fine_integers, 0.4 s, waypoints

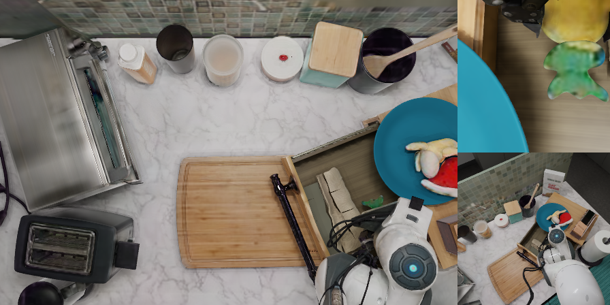R 370 -346 92, 8 -25 -97, -36 90 -26, 57. Camera 503 34 1070, 5 1 -100, 0 -100 -1
36979,-34616,9190,-5813,30290,-4022,5670

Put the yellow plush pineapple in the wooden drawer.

37002,-34991,6993,-5867,30123,-3908,8217
